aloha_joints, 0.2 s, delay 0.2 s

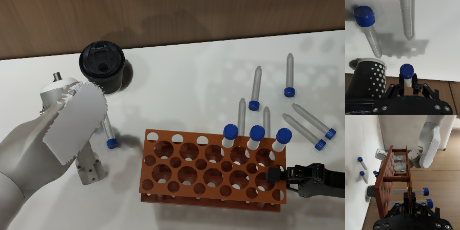R joints 35 65 -48 -90 -34 -57 -14, 437 -141 222, 24 97 0, -1 0 100, 4. L joints -95 14 126 -50 22 -24 -45, 673 189 60, 49 13 -86, -25 97 0, 14. Camera 208 35 970, 42 -4 -91, -10 -100 0
[-1.654, 0.246, 2.192, -0.879, 0.380, -0.413, -0.786, 0.20, 0.614, 1.129, -0.832, -1.575, -0.590, -0.995, -0.250, 0.06]

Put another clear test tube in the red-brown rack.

[-1.718, 0.287, 2.067, -0.845, 0.117, -0.466, -0.958, 0.00, 0.614, 1.129, -0.832, -1.575, -0.590, -0.995, -0.250, 0.00]
